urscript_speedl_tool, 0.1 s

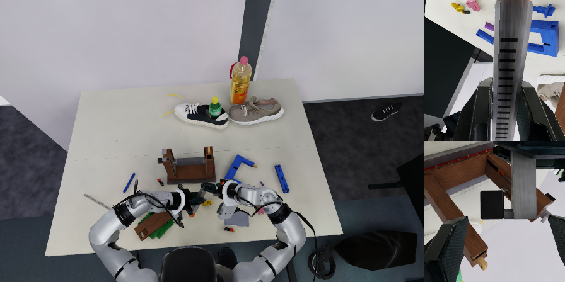R 0 806 260, -65 66 37, -76 -62 -21, 64. L -30 852 230, 76 62 22, -52 37 77, 16. Camera 1035, 0 88 47, 100 -1 0

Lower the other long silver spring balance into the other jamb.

speedl(in_tool([-0.001, -0.001, 0.019, 0.00, 0.00, 0.00]), a=5) # right
rq_move(56) # right
speedl(in_tool([0.000, 0.000, 0.000, 0.00, 0.00, 0.00]), a=5) # left
rq_move(255) # left
